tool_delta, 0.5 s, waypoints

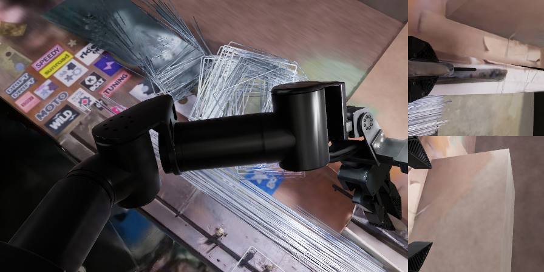R 532 660 64, 37 28 88, 92 0 -39, 103. L 348 807 274, 51 77 -39, -61 0 -80, 22. Camera 882, 0 87 49, 100 -1 0

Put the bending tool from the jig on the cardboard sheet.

L494500508500500500478
